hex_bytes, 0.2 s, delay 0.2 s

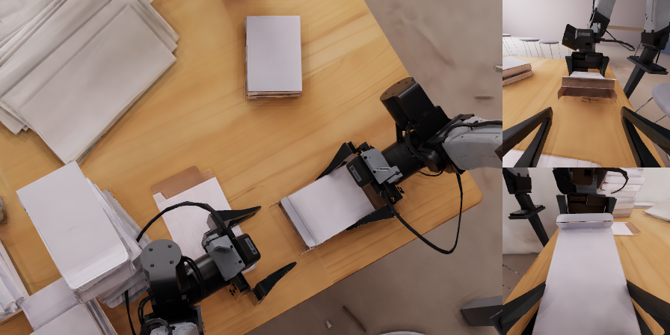R 137 1245 205, -81 32 -50, -52 1 85, 86. L 28 1219 143, 84 20 50, 52 -7 -85, 97. Camera 1264, 0 98 20, 100 0 0

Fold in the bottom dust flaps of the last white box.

80080080080080080024E807804803800800800000
